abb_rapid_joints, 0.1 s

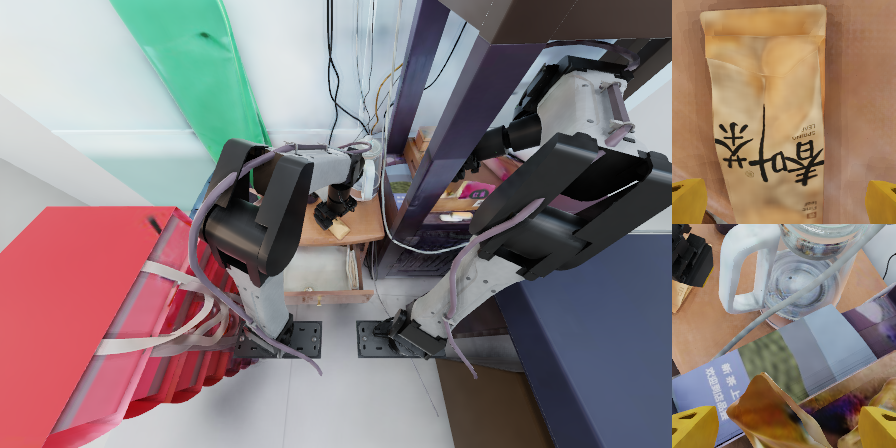R joints -31 115 116 -91 -45 -99, 382 -245 591, 37 62 -70, 90 -42 11, 62. L joints -25 110 77 -53 -8 -68, 337 14 402, 11 10 -99, 68 -73 0, 68. Camera 0 5 914, 52 0 -85, 0 -100 -1
T_ROB_R: MoveAbsJ [-31.3,115.3,115.9,-91.3,-45.4,-99.3], vmax, fine, tool0;
T_ROB_R: g_MoveTo 62.4;
T_ROB_L: MoveAbsJ [-25.3,110.5,76.8,-53.4,-7.7,-68.0], vmax, fine, tool0;
T_ROB_L: g_MoveTo 68.1;

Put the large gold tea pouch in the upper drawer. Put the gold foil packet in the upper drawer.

T_ROB_R: MoveAbsJ [-29.8,114.1,113.7,-88.9,-43.6,-97.0], vmax, fine, tool0;
T_ROB_R: g_MoveTo 62.7;
T_ROB_L: MoveAbsJ [-24.0,111.6,73.5,-50.6,-6.7,-67.3], vmax, fine, tool0;
T_ROB_L: g_MoveTo 68.5;
